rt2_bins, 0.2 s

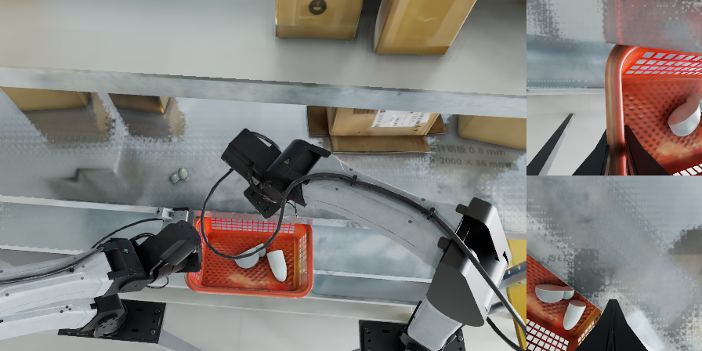R 253 -2 75, 41 8 -91, 68 -69 25, 0. L 160 163 -64, 49 -25 -84, 2 -96 29, 12. Camera -93 -14 739, 50 4 -87, 8 -100 0

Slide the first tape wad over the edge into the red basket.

0 134 147 130 148 142 114 255 128 128 127 129 128 127 255
